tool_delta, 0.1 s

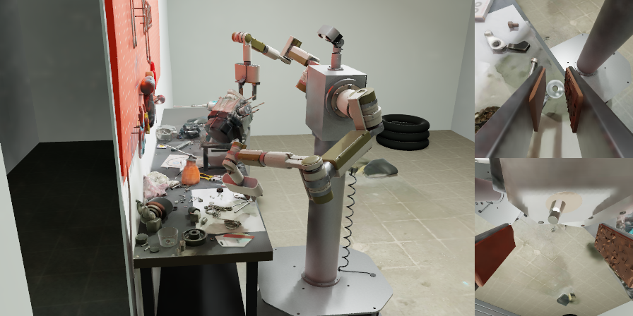R 53 507 2335, 2 100 2, -74 0 68, 84. L 59 803 1716, 30 72 62, 90 0 -44, 18. Camera 867, 0 34 94, 100 0 0

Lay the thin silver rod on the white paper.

R500500500500500500500 L478504527500500499493
